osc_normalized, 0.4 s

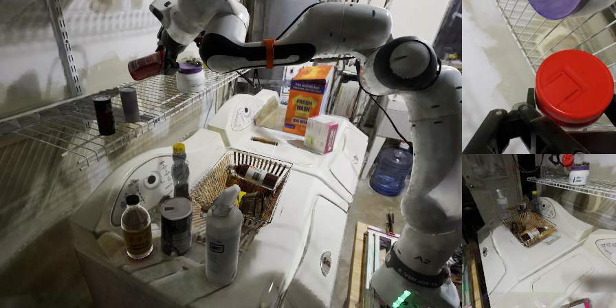R 834 -63 421, 70 -30 -65, -48 48 -74, 69. Camera 270 648 634, 34 -78 -52, -91 -42 5

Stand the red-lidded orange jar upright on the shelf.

[0.000, 0.003, -0.002, -0.819, 0.362, 0.752, 0.34]
